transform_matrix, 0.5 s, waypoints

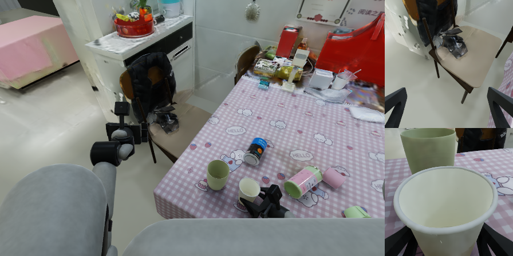R 367 -139 41, 69 69 -22, 71 -71 0, 59. L 557 280 194, 87 1 -50, 0 -100 -1, 89. Base. Camera 62 58 698, 70 0 -72, 0 -100 0
right matrix: 0.157 0.709 0.688 0.367 0.153 -0.705 0.692 -0.139 0.976 -0.004 -0.219 0.041; gripper: 0.059
left matrix: 0.501 0.000 0.866 0.557 -0.009 -1.000 0.006 0.280 0.866 -0.011 -0.501 0.194; gripper: 0.089
base: 0.000 0.000 0.000

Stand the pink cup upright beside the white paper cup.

right matrix: 0.159 0.714 0.682 0.367 0.159 -0.700 0.696 -0.139 0.974 -0.002 -0.225 0.041; gripper: 0.086
left matrix: 0.500 0.005 0.866 0.557 -0.018 -1.000 0.016 0.279 0.866 -0.023 -0.500 0.193
